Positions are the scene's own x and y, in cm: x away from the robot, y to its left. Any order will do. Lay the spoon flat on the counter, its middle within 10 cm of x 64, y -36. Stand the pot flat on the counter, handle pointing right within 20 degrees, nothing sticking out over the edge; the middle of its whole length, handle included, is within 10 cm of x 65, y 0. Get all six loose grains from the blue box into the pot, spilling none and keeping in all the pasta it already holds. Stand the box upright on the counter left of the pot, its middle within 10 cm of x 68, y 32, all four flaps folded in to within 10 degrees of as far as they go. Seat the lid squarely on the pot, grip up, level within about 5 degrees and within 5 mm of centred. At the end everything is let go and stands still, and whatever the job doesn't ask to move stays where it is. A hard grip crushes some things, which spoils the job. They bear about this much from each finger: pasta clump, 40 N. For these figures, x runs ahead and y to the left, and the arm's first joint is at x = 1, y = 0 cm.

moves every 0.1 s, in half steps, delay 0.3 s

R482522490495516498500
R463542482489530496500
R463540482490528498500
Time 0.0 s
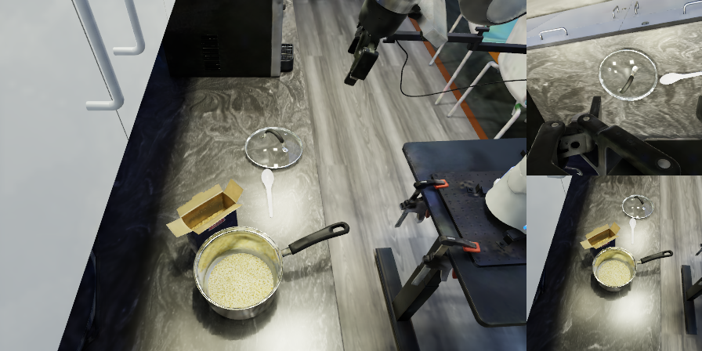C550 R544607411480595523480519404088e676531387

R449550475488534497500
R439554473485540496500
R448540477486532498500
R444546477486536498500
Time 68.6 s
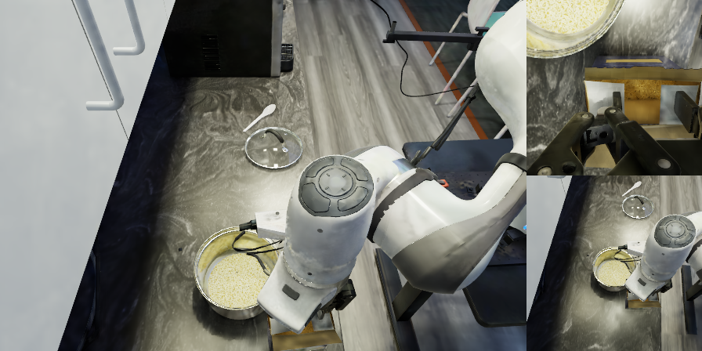C550 R516653299499600500599501513054e614556363

R500510496
R500510496
R501480487502500499481
R501452478502500499481
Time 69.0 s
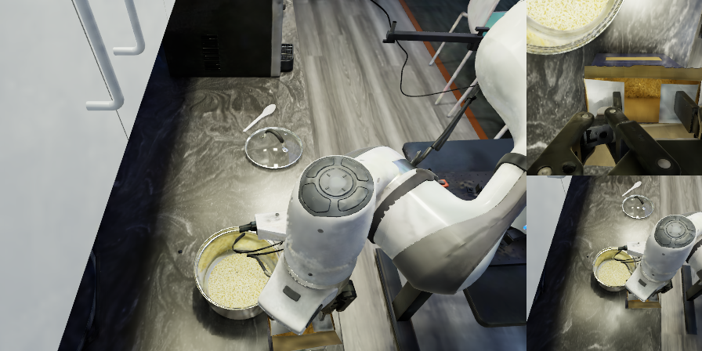C550 R516653298499600499599501514054e614556363

R502438455504502500460
R501430438506504499465
R498434433507506501474
R496458423508506503476
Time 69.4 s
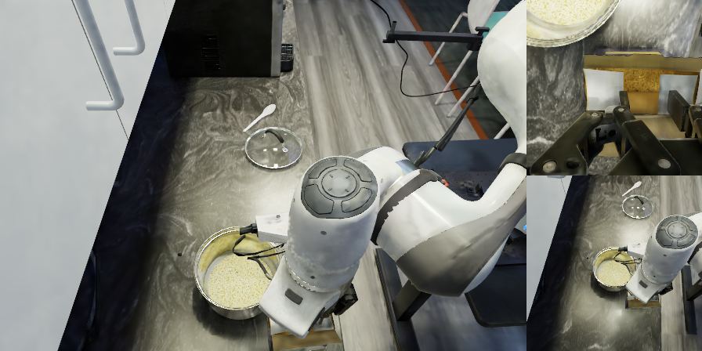C550 R516652296499600499599502515037e614556362

R494482419509506505486
R490496434511506504495
R486524460510506502500
R482544489510506502500
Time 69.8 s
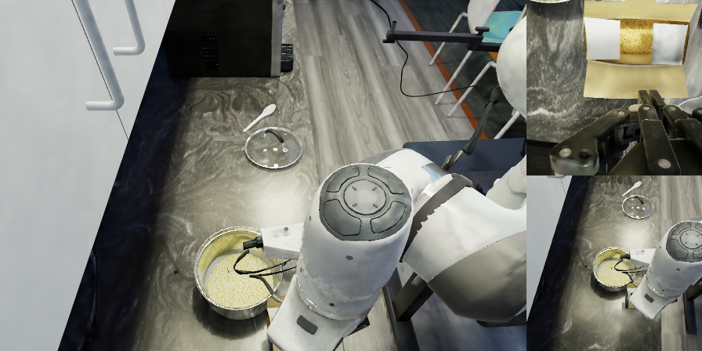C550 R518644285498600499599502515003e614558358

R479550512509506500500
R478546519508506503500
R476518524506506504500
R476494530506506504500
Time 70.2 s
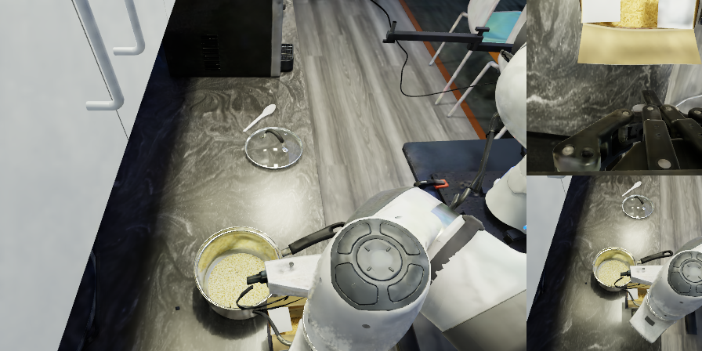C550 R520649277499600501599501515000e612563353

R478466539506504504500
R480448544507504506500
R485440553504502505500
R488436560503502503500
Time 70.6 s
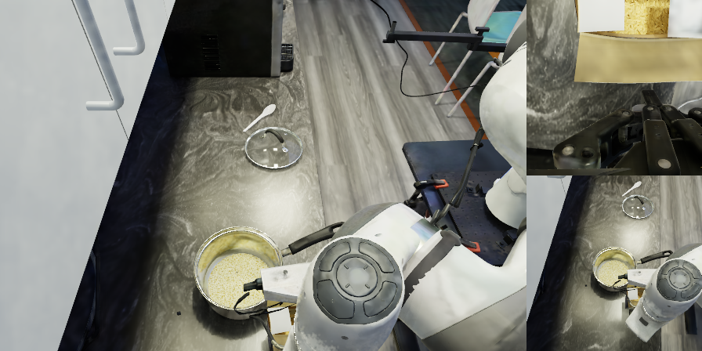C550 R519655279501600502599499514000e610566352

R495446571
R501460579
R508480580504498498500
R510494576501498497500
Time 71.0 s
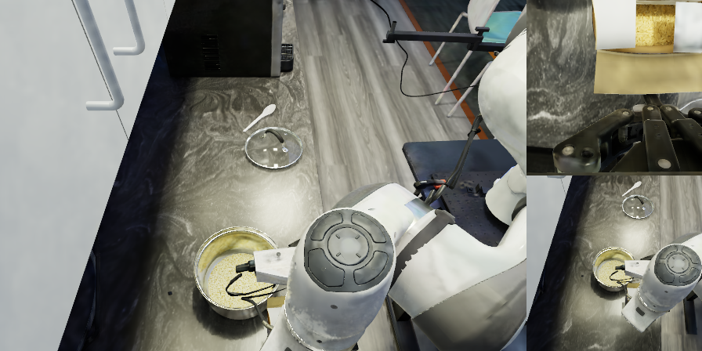C550 R515650283498600501599501512000e610564355

R512506565497498499500
R511514554496500500500
R512514541
R514512531
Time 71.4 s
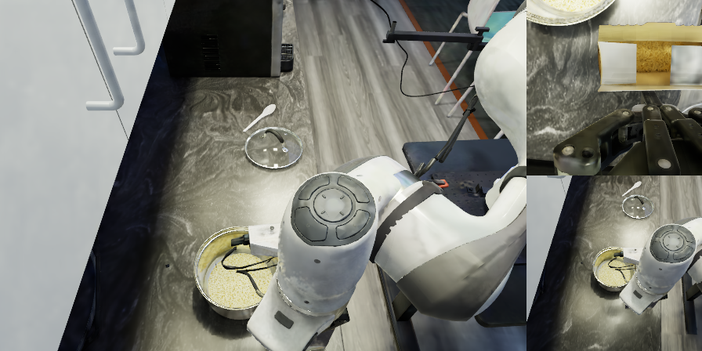C550 R513649292499600501599501512000e611561359

R513508523
R514514522
R513488525
R513462529
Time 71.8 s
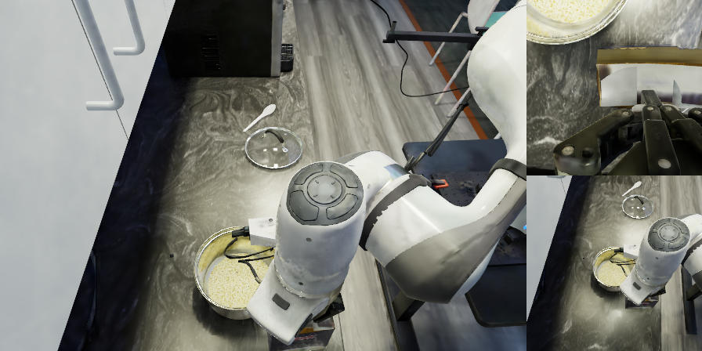C550 R513653295499600499599501511000e611559361

R509452558498498496500
R507446583497498497500
R509450579
R510466590497498497500
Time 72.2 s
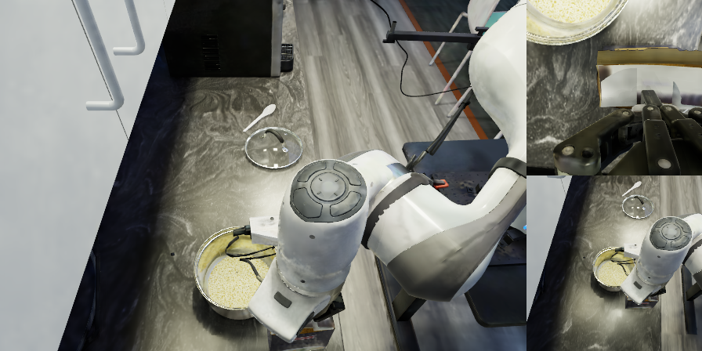C550 R513652296498600498599502512000e612558362

R513482591497498497500
R514490575
R513512549
R515532524
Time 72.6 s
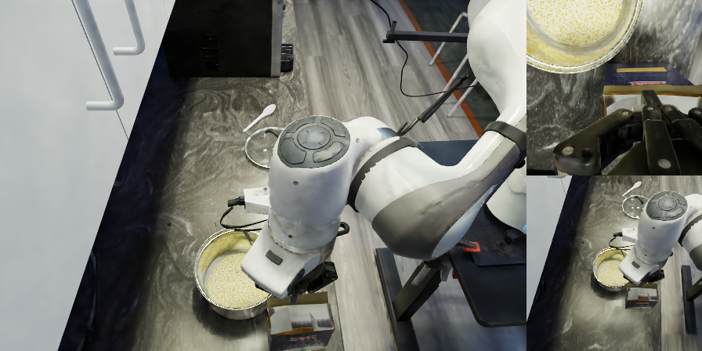C550 R511648306499600495599501512000e613554367

R518540505
R514540498
R507522492
R503506488
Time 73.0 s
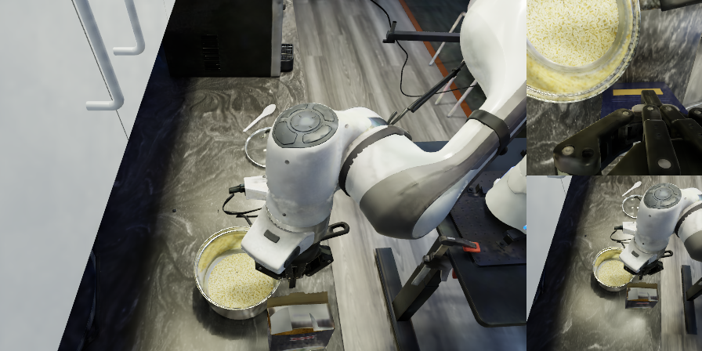C550 R512652313500600495599500512000e614553370

R501486487
R499476487
R497468488
R495460489
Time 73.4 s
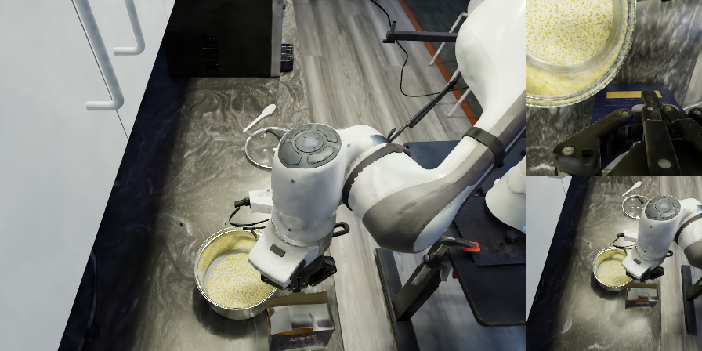C550 R514658311501600494599500513000e613554369

R496456491
R499454492
R501456493
R504456494504504500500
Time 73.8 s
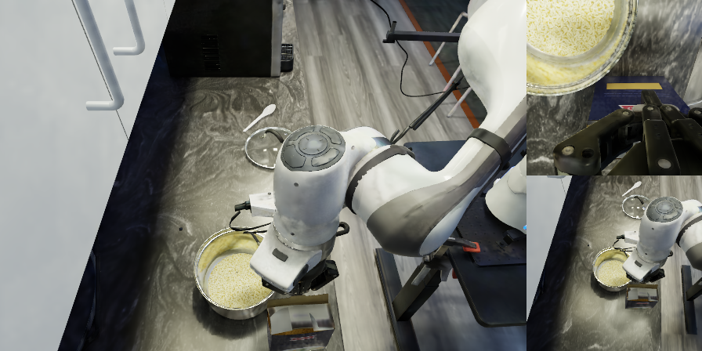C550 R514656308500600493599501514000e613554369

R504460494506504499500
R506464493509504500500
R506470493509504500500
R504474494509504500500
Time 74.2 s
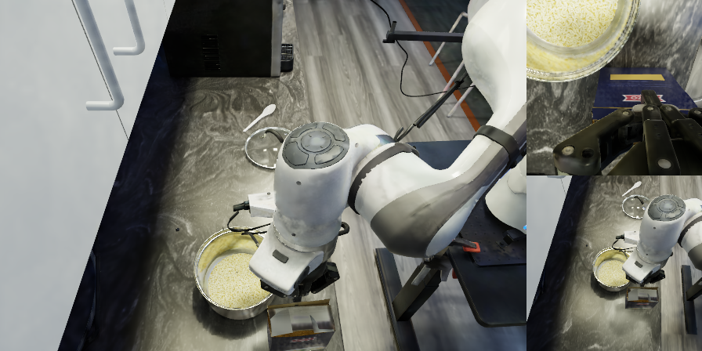C550 R513653306500600492599501514000e614554368

R502478495511504500500
R499480494512504501500
R498482490512504501500
R496486486510504502500
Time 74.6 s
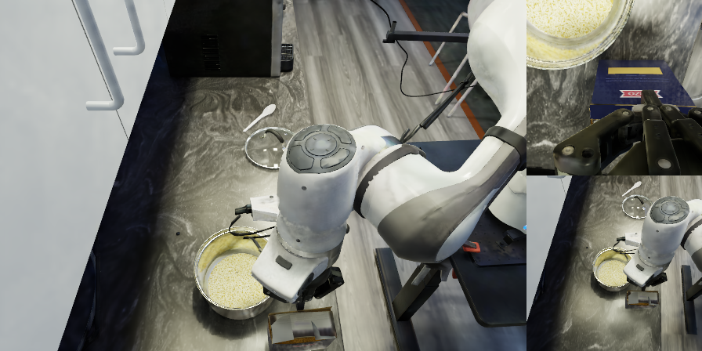C550 R514652303500600493599501514000e614554367

R494492483512504501500
R493496484512504501500
R491496491512504501500
R490500498511504500500
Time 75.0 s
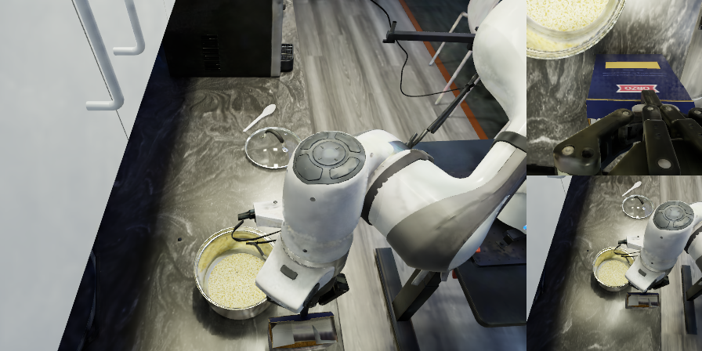C550 R516651300500600494599501514000e614554366

R489506505509504500500
R488510508509504500500
R488516508509504500500
R488522508509504500500
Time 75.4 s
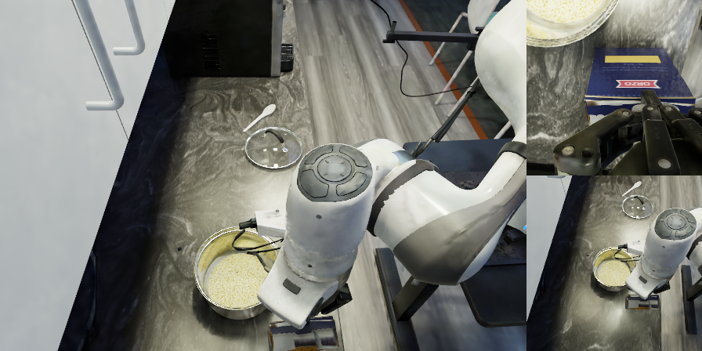C550 R516651297500600495599501514000e614555364

R489524509509504500500
R489524509509504500500
R489524509509504500500
R489524509509504500500
R489524509509504500500
R489524509509504500500
R489524509509502500500
R489524509509502500500
R489524509509502500500
R489516509509504500500
R489508509509504500500
R489508514509504500500
R489510518509502500500
R487510524509502500500
R487512530509502500500
R487512534509502500500
R486514537509502500500
R488512536509502500500
R491512533507502501500
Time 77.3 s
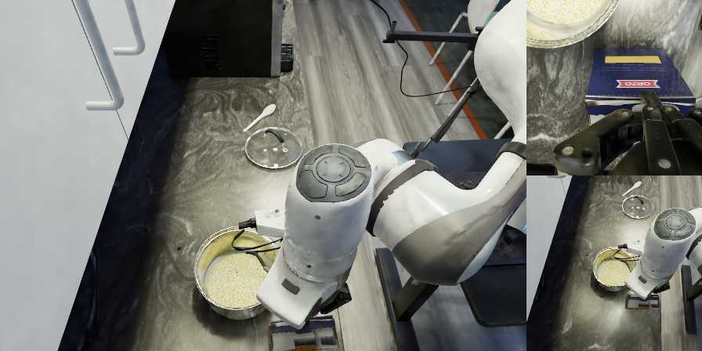C550 R516651298500600496599501513000e614555364

R493504527507500501500
R495492522507500501500
R494480520505500502500
R493472519507500501500
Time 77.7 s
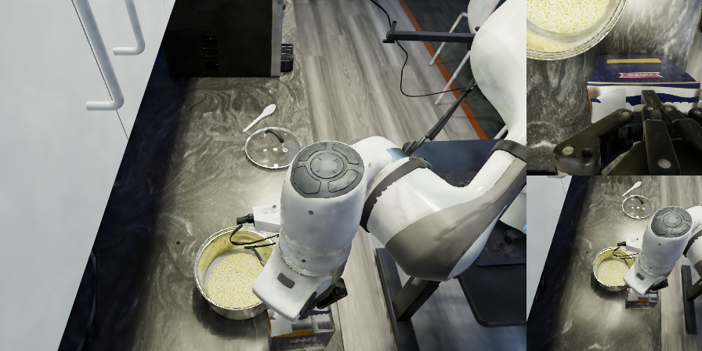C550 R515652300500600497599500512000e613555365

R493472519507500501500
R495474518507500501500
R495476518507500501500
R497478519507500501500
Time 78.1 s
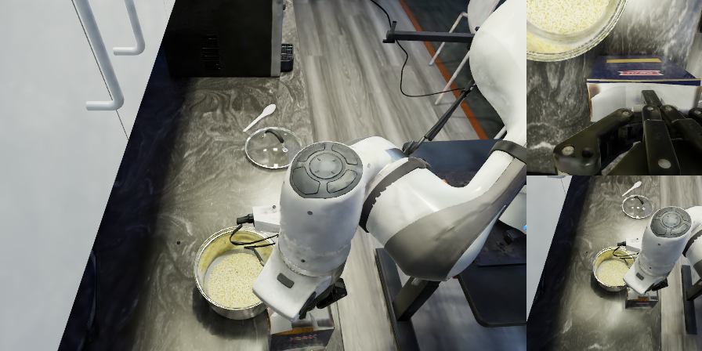C550 R515652300500600497599500512000e613555365

R497478519507500501500
R497478519507500501500
R497480517
R499484512
R499490507
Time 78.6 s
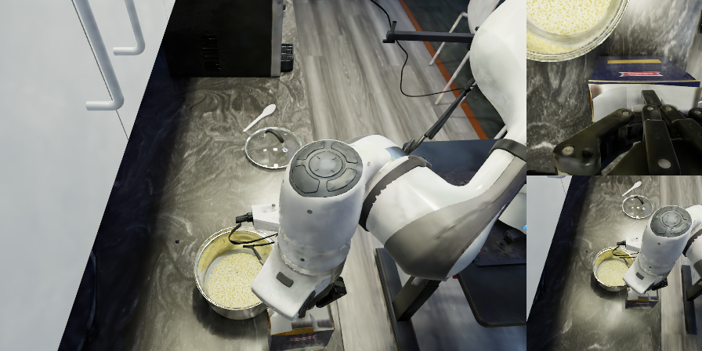C550 R515651301500600498599500512000e613555365

R500498504
hold
hold
hold
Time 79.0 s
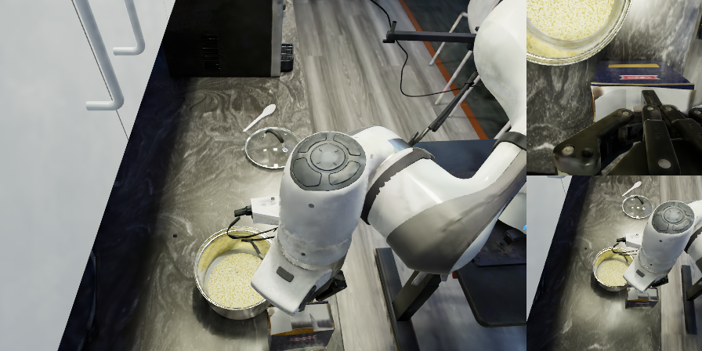C550 R514649302499600500599501513000e614555365

hold
hold
hold
hold
